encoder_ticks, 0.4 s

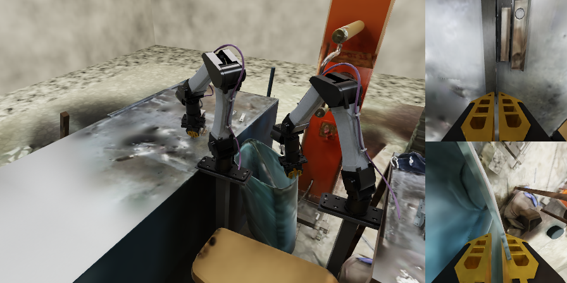R joints 55 120 58 -34 9 24, 192 -3 687, 7 -17 -98, 52 -84 18, 11. L joints 61 83 41 -37 7 46, 140 443 791, 20 11 -97, 26 -96 -5, 2. Camera -755 -122 1413, 75 40 -53, 47 -88 0
2673,3409,2709,1663,2150,2317,11,2744,2990,2515,1622,2128,2566,2

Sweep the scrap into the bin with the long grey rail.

2673,3404,2705,1677,2146,2318,0,2600,2897,2429,1590,2080,2450,0
